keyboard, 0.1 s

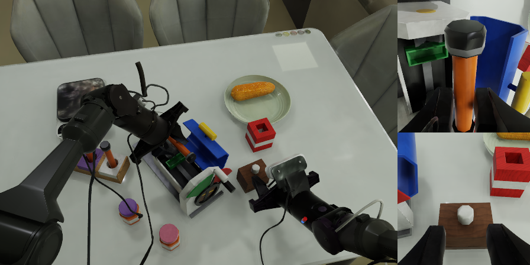R 152 653 341, -36 57 74, 90 0 43, 34. L -50 610 401, 51 85 15, 67 -50 55, 16. Camera 743, 0 82 58, 100 0 0

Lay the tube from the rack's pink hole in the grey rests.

R> z2 L> f1 x16
